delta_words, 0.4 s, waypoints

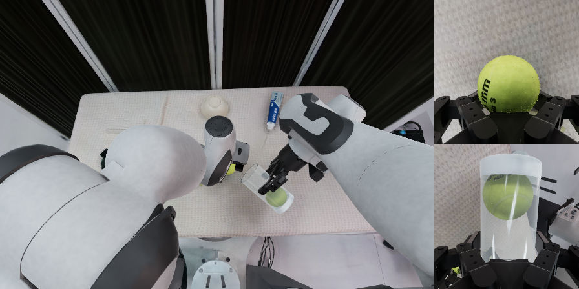R 150 710 167, -52 75 -40, -29 -60 -74, 72. L 26 846 262, 5 100 -1, -22 0 -98, 50. Camera 858, 1 92 38, 100 -1 0

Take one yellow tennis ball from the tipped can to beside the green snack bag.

R right 0 close 40 L left 1 down 1 away 1 ccw 1 tipleft 1 open 30
